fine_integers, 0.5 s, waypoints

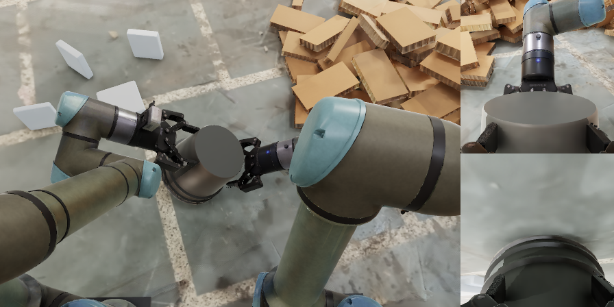R 413 -12 69, 1 85 -53, -100 1 0, 87. L 413 62 207, 0 -82 -58, -100 0 0, 88. Camera -4 -18 1017, 44 0 -90, -1 -100 0
41251,-1216,6862,-16020,16116,8879,8741,41285,6244,20733,16402,-16478,8509,8760

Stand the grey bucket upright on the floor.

41305,-1554,6697,-16028,16140,8873,8737,41354,5635,20800,16425,-16436,8480,8757
